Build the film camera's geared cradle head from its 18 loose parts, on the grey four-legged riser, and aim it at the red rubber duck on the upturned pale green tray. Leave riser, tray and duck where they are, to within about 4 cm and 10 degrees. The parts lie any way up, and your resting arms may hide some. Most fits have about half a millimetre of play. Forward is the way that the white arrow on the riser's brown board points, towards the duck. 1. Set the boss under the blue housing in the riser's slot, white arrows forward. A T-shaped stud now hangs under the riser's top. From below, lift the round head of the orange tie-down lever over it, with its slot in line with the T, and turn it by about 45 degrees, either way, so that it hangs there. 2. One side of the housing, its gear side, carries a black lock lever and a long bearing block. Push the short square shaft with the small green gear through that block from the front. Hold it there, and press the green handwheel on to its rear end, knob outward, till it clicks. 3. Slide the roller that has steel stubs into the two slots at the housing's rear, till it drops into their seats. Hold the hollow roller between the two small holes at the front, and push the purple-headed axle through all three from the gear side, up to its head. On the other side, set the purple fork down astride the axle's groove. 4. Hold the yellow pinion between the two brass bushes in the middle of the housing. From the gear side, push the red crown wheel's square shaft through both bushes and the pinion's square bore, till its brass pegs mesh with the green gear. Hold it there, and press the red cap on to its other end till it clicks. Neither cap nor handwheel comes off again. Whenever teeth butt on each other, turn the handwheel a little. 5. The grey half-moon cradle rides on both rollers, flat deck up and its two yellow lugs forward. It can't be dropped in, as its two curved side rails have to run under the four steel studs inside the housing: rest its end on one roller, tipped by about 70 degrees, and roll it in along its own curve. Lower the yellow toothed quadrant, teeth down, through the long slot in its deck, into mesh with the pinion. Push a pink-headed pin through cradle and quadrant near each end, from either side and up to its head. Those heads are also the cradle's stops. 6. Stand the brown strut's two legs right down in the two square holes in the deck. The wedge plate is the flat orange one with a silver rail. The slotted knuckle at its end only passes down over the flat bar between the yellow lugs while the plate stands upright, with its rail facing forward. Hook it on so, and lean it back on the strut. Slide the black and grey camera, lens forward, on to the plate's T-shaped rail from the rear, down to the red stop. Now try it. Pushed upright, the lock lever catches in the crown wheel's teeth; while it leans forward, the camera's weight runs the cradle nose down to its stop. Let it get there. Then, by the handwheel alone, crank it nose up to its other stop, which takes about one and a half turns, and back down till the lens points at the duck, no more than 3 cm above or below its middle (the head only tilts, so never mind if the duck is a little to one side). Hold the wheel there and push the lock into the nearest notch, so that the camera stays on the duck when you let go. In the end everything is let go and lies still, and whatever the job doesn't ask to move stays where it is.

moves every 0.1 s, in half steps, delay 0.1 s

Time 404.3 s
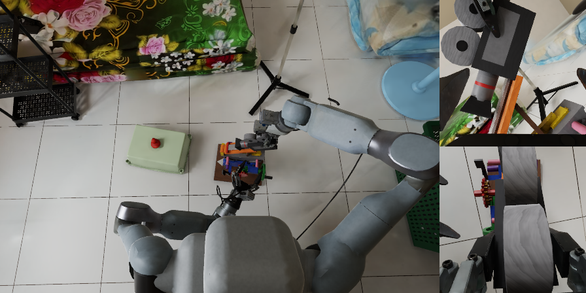C571 R546780354476597501509501600048e619660299 L540793332549477584574562474101e422767273

hold
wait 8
R492504499
R484508501
R474514498e458480519
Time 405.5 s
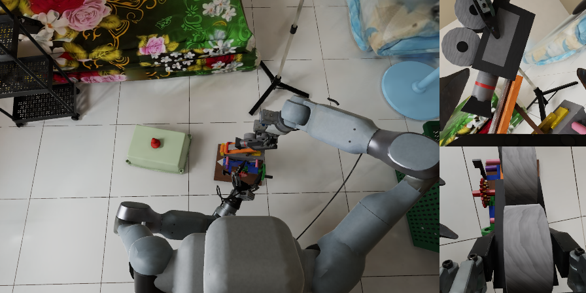C571 R545781355477597502509500600048e618659300 L540793332549477584574562474101e422767273

R472516498500500498490e448472520
R484512499
R486510497
R486510497e463482511
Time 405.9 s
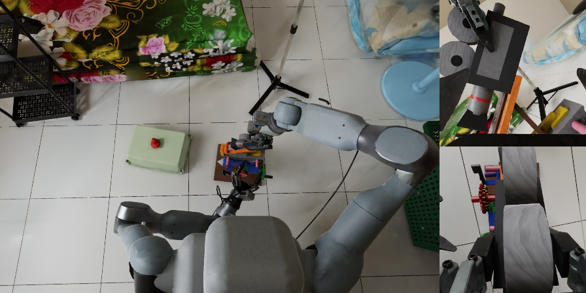C571 R541783355478597502509500600048e610656303 L540793332549477584574562474101e422767273

R484510497e455476511
R496504500
R494504500500500498490
R490506499e469486508
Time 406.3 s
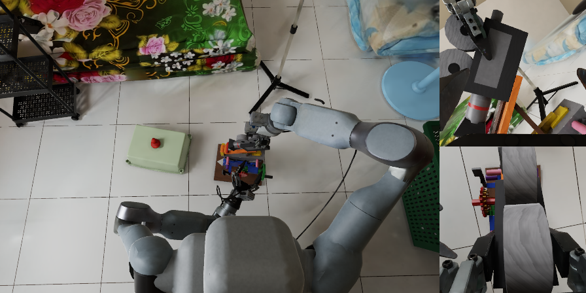C571 R538785355478598502509500600048e605653305 L540793332549477584574562474101e422767273

R490508499e463482507
R496506500
hold
hold
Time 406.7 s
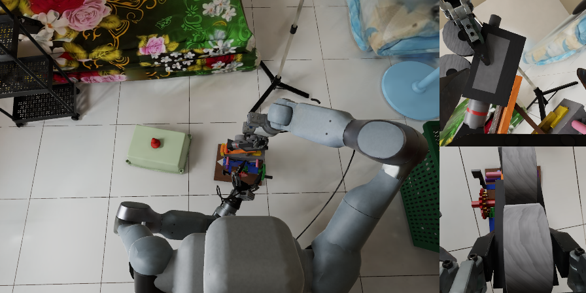C571 R537786355479598502509500600048e600651306 L540793332549477584574562474101e422767273

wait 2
R490508499
R482512501
R472520500
R466524501e462510521
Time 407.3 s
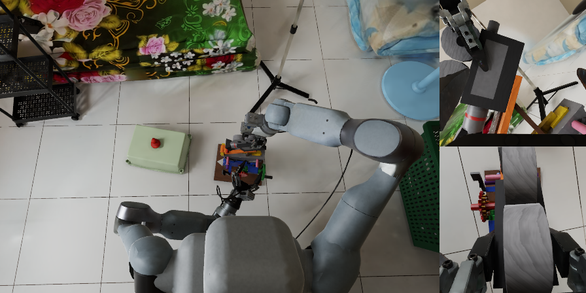C571 R534787356479598502509500600048e598652307 L540793332549477584574562474101e422767273

R460528501e458512525
R460528503
R474518500
R478516500
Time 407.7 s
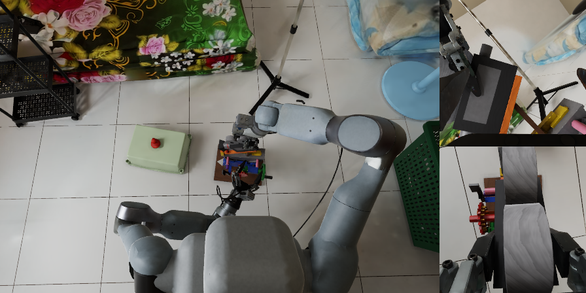C571 R527792356479598502509500600048e591655311 L540793332549477584574562474101e422767273

R476516502
R474518500
R478514500
R482512499
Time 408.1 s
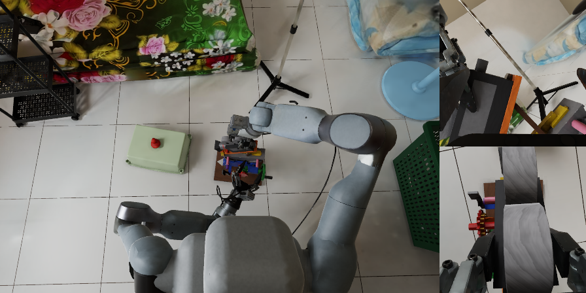C571 R523795357479598502509500600048e588657314 L540793332549477584574562474101e422767273

R486508499
R490506499
R490506499
R486508499
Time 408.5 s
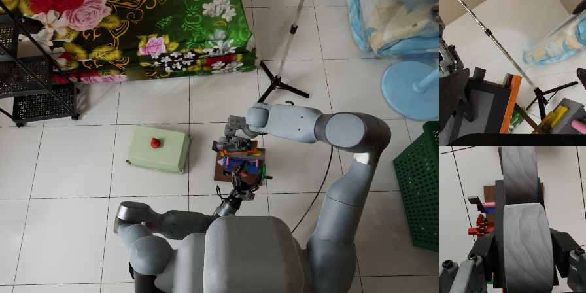C571 R520797357479598502509500600048e586659315 L540793332549477584574562474101e422767273

R488506499
R490506499
R494502500
R496502498
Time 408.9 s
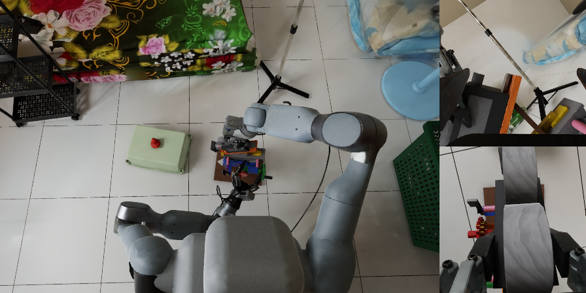C571 R519798357479598502509500600048e585660316 L540793332549477584574562474101e422767273

R496500498
R496500498
R496500498
R496500498
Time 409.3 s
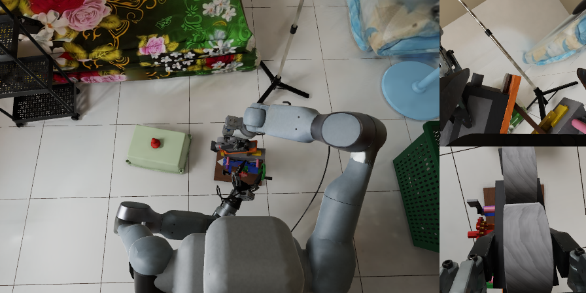C571 R519798357479598502509500600048e585660316 L540793332549477584574562474101e422767273

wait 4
R498500500500500500518
R498502500500500500519
R504502498498500498515
R508504499498500498505
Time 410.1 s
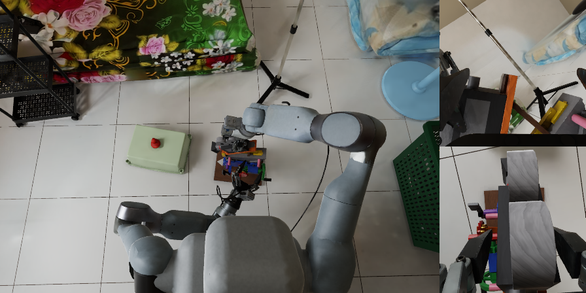C571 R517798357478597502509500600062e585660316 L540793332549477584574562474101e422767273

R510502501
R510502501
R510502501
R512498501
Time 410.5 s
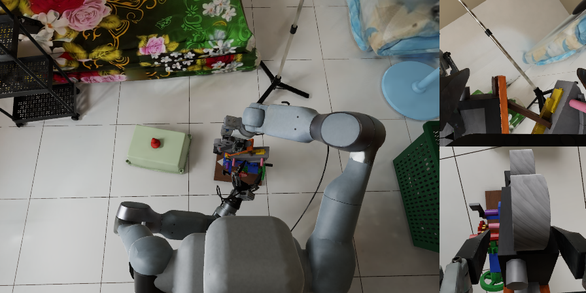C571 R517798357478597502509500600065e584660316 L540793332549477584574562474101e422767273

R512494501
R512484503
R514476501
R516460501
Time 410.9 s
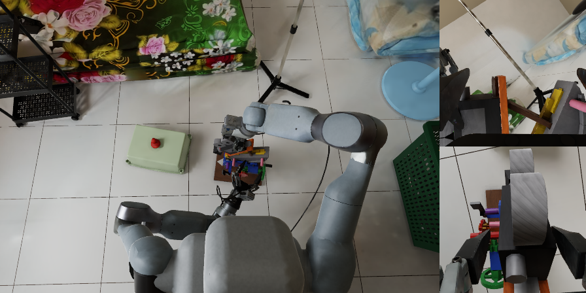C571 R518796357478598501509501600065e585658315 L540793332549477584574562474101e422767273

R518450499
R520436500
R522426500
R514452503
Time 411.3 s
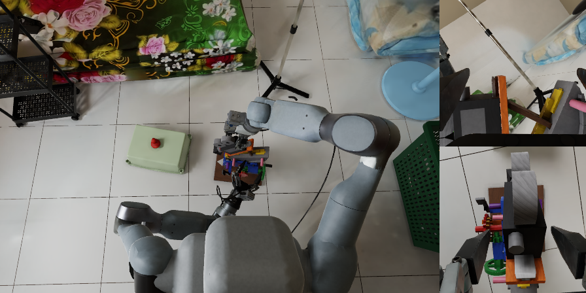C571 R520785356478598501509501600065e588652311 L540793332549477584574562474101e422767273

R508484503
R506500496
R508500499
R508500501
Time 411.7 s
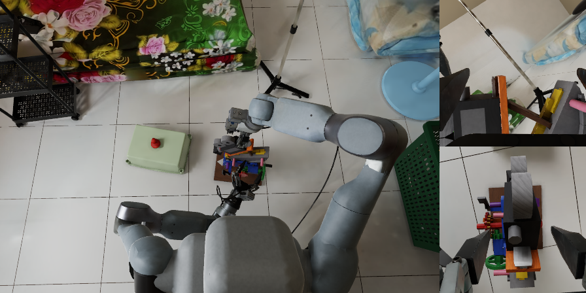C571 R521781356478598501509501600065e589649308 L540793332549477584574562474101e422767273

R506500502
R506500502
R508500503
R508500501
R506500500
R506500502
R506500502
R508500503
R528498498499502508485 L484494501510510507500
R549496494497504518485 L468486502517520513500
R585516487492506527489 L441502509524530526460
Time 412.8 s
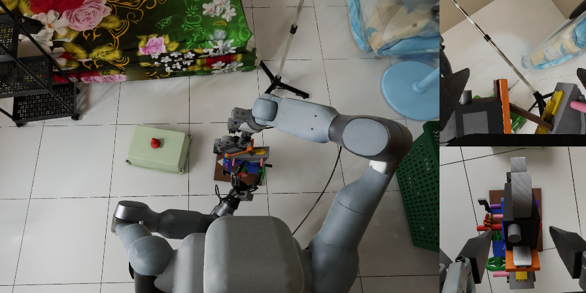C571 R523780356473596501509501600057e595650307 L538792332554475581571565473101e419763274

R602534482491506537500 L431514507529540534460
R616558477489510539500 L419534514529540544460
R612566475489508539500 L421542514526538548460
R608574480489508537500 L425548512524536552460
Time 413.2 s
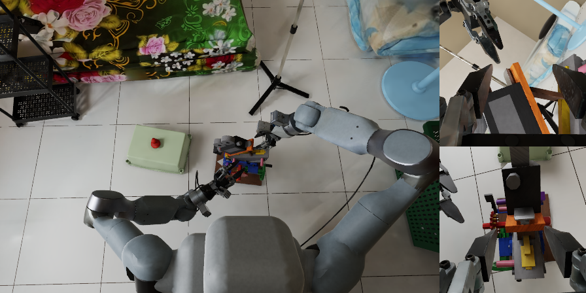C571 R541786353447585498510509599051e619661300 L524796332580479556542586471054e403745279

R606580484489508535500e583612470 L425556514522534556460
R602590484489508533500e562620481 L427564514520530558469
R595594487489508533500 L429572515517528560483
R587602489492506529500 L437588511514524557500
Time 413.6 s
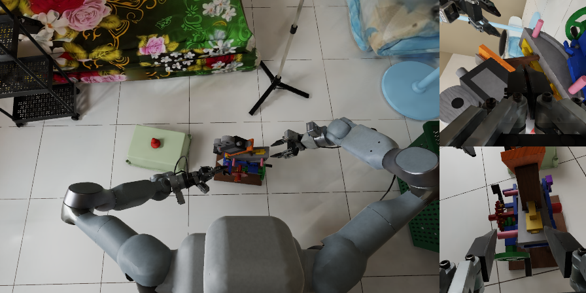C571 R561803349423563494509520598051e633687296 L507811333594515530491598481000e394728282

R583612490492506525500 L443596516512518553500
R567620489492506519500 L459596507507512537500
R555628490495504514500e474656500 L475586506504506522500
R531616492495502508500e469640492 L488572501501504512500
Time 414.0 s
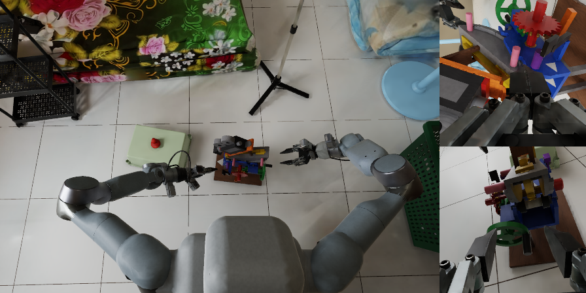C571 R572821348413549494507524597051e632709298 L499827335590538523464593489000e394724284

R516604499 L494556500500502506500
R490566501 L498530500
R476540496 L498512498
R484514497
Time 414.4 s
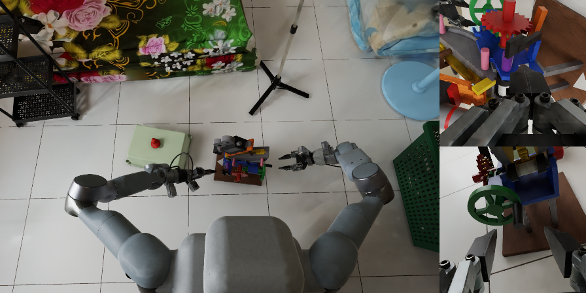C571 R573838347412547495508526596051e625729297 L497836335588541522460591489000e397728286

R494506494e503508492
R502504494e505508490
hold
R504502498
